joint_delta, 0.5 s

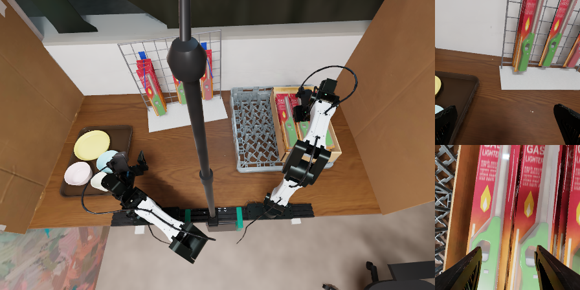R joints -27 96 93 -62 -14 -30, 369 -405 236, 48 0 -88, 8 -100 4, 49. L joints 53 20 8 -1 50 2, 223 337 200, 99 6 -13, 7 -99 12, 91. Camera -186 -19 976, 49 -1 -87, -4 -100 -1

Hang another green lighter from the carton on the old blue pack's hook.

R436672718355548438501
